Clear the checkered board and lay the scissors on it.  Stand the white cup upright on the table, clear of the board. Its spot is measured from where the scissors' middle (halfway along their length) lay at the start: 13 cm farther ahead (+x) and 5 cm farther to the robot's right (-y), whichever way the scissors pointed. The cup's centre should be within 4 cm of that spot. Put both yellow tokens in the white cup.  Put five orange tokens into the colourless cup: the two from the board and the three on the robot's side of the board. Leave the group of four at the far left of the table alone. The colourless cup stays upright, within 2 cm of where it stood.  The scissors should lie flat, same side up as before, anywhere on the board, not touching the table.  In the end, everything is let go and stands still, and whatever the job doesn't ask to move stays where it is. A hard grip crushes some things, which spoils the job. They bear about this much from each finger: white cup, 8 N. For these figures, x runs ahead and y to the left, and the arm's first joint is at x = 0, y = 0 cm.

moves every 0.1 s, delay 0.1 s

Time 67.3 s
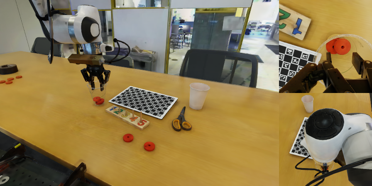C526 R451585425500600500403500523042e434447332

R503445489
R507445481
R518462461
R528480444
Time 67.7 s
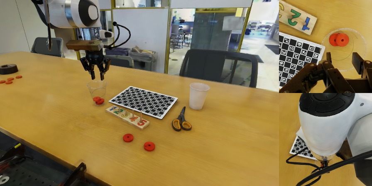C526 R453570423502600500403502524042e432441324

R536503429499499503522
R540517423499499503522
R540527425501499503519
R539532429502498502510
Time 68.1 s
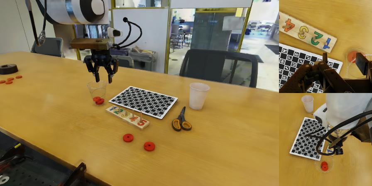C526 R465570403502600497403502524058e432436314

R538533431503498502500
R538533433503498502500
R539532435503499501500
R541532436503499501500
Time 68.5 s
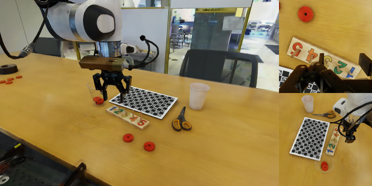C526 R478581381501600497403501524064e436434309

R537536445503499501500
R533542455503498500500
R523546474
R514548489
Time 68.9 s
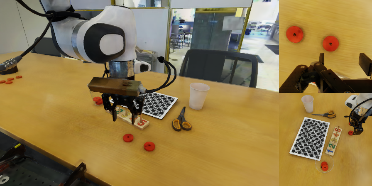C526 R488590362500600498403501524064e441436308

R508542500
R506535506
R507526509
R509519511
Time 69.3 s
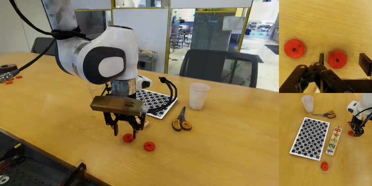C526 R489601358500600498403501523064e447440314

R510512511
R510509510
R509507510
R509506509
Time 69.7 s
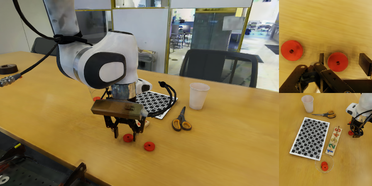C526 R489603358500600498403501523064e448442316

R508506509
R508506509
R507506508
R505505505
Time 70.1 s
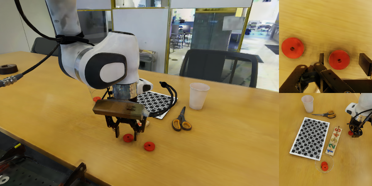C526 R490604359500600499403501523064e449442317

R503504503
R501502501
hold
R499498500
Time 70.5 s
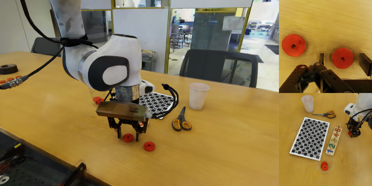C526 R491605361500600500403500522064e451444318

R499497499
R499497499
R499497499
R499497499
R499497499
R499497499
R499498499
R499498499
R499499498
R498499498
R498499498
R498500498
R498500498
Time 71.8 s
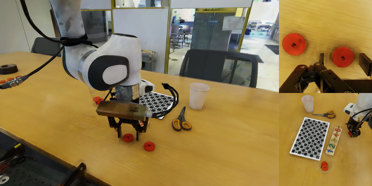C526 R492605361501600500403501522064e451444318

hold
hold
hold
hold
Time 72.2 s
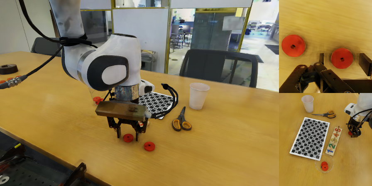C526 R491605360500600500403500522064e450443318

hold
R500500500500501500460
R500500500500501500460
R500500500500501500460
R500500500500501500460
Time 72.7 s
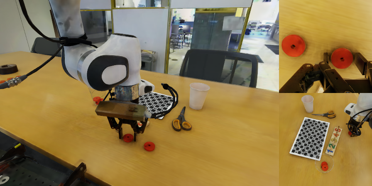C526 R491605360500600500403500522041e450443318

R500500500500500500460
R500500500500500500463
R500500500499500500463
R500500500500500500463
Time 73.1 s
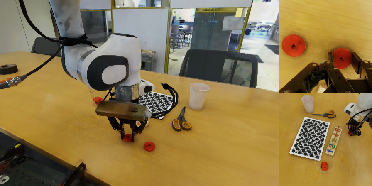C526 R491605360500600500403500523037e450443318

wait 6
R500494500
R500487500
R496472506
R492459510
R480452527
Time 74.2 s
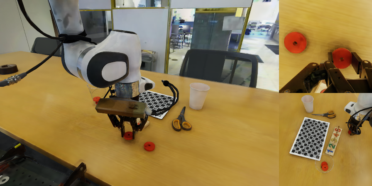C526 R491601362501600501403501523037e448441316

R469451542
R460453554
R458457561
R459460564
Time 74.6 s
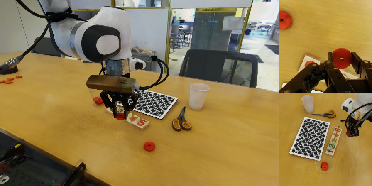C526 R480586377500600502403500523037e438436310

R462462566
R465463566
R466463567497500500490
R465469570497500500490
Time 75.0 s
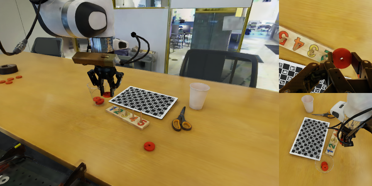C526 R468575394500600502403499523037e432434310

R464476572497500499490
R467493569497500499490
R471509565496500499490
R482534550496500499490
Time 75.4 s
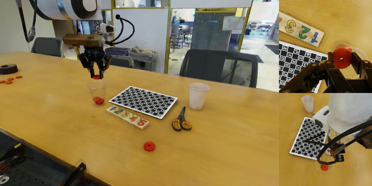C526 R454565413499600503403499523037e429435314

R492551537496500499490
R501558523496500499490
R506557517
R507546515
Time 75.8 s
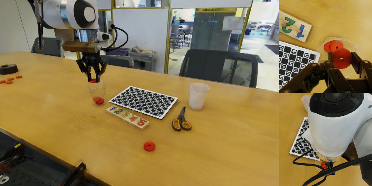C526 R449575421498600499403499523037e431441325

R508535514
R508525513
R507518512
R507513511
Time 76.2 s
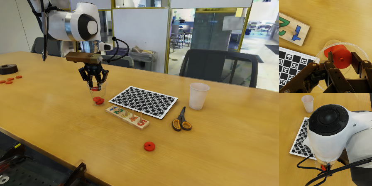C526 R449584422498600498403498523037e433446331

R506510510
R506509510
R506509510
R506509510
R506509509
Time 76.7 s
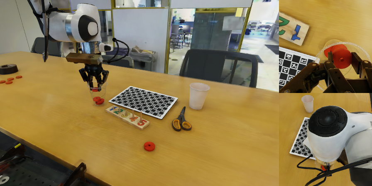C526 R449585422498600499403499523037e433446332

R505509508
R504507506
R502504504
R501501502
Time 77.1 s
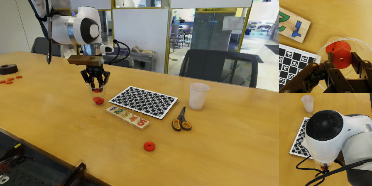C526 R451587424500600499403500523037e433448334

hold
R500497499
R499498498
R499498497
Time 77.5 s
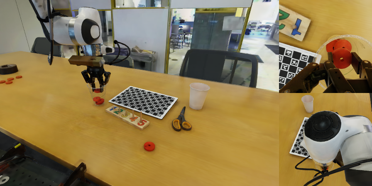C526 R451588425500600499403500523037e434449334

R499498497
R499498497
R499498497
R499498497
R499498497
R499498497
R499498497
R499499497
R499499497
R500500498
R500500498
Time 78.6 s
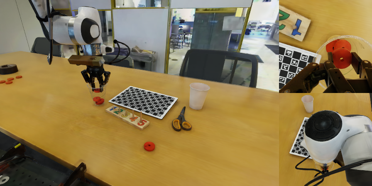C526 R451587424500600499403500523037e434448334

hold
hold
hold
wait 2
R500500501501500500514
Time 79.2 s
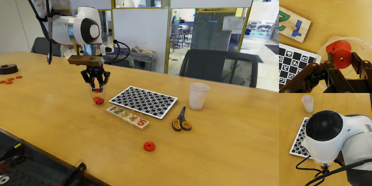C526 R451587424500600499403500523037e433448334

R500500501501500500505
R500500501501500500505
hold
R500493501
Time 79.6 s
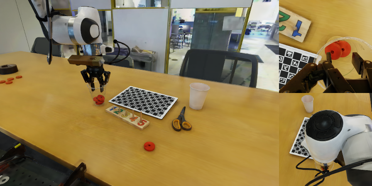C526 R451587424500600499403500523042e433448334

R500486501
R500467500
R500450499
R504447489498500501522
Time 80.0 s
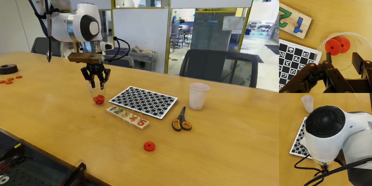C526 R452581426501600501403501523042e433445330

R509450480498500501522
R522473462498500502519
R533494447498499502510
R544512432497499503500
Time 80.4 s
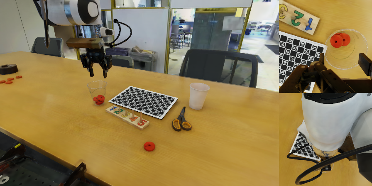C526 R456569421502600501403502524063e431440323

R549521427499499503500
R551523427500498503500
R550522428501498502500
R550521430502498502500
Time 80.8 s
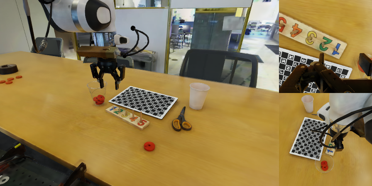C526 R472576399501600498403502525064e434437315

R549520432502498502500
R550519433502498502500
R551519434502498501500
R552520435503498501500
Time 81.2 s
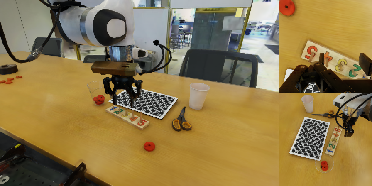C526 R490583374501600497403501525064e439436310

R553520435502498501500
R548526443502497501500
R544533451502497500500
R530541471502497500500
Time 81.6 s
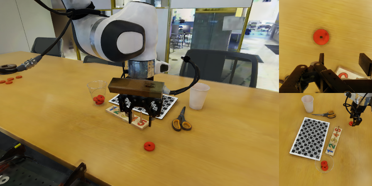C526 R503588356500600498403501525064e444436307

R519547485
R510544498
R506538506
R507528509
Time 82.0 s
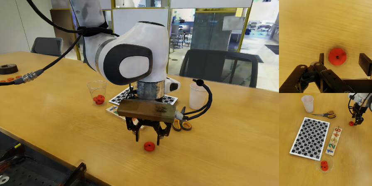C526 R508599348501600499403501524064e452441311

R509520510
R511513509
R511509508
R510507507
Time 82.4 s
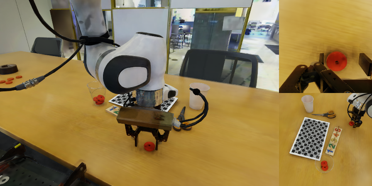C526 R507603348501600498403501524064e455444314

R509506507
R509506507
R508506506
R506505504
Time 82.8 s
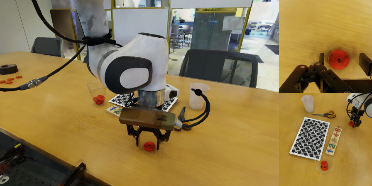C526 R509604349500600500403501523064e456444314

R503504502
R500502501
hold
R499498500
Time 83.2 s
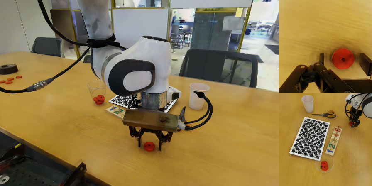C526 R510605350500600500403500522064e457446315

R499497500
R499497499
R499498499
R499498499
R499498499
R499498499
R499498499
R499498499
R499498499
R499498499
R498499499
R498499498
R498500498
R498500498
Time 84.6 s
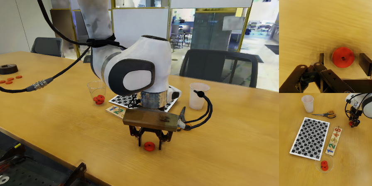C526 R510605350500600500403500522064e457446315

hold
hold
hold
hold
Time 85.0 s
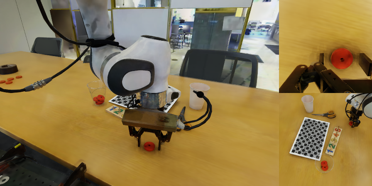C526 R510605350500600500403500522064e457446315

hold
R500500500499501500460
R500499500499501500460
R500499501500500500460
R499499502500500501460
